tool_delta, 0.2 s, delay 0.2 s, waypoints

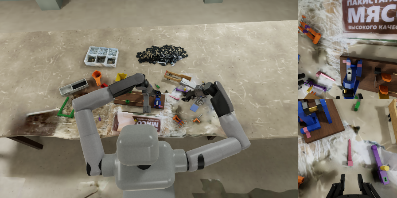R 241 1078 601, -43 86 26, 49 -2 87, 27. L 37 1018 583, 35 91 21, -94 33 12, 40. Camera 1145, -1 88 48, 100 1 0

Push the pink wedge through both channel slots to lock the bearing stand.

R501501519500500500501 L500500500500500500499
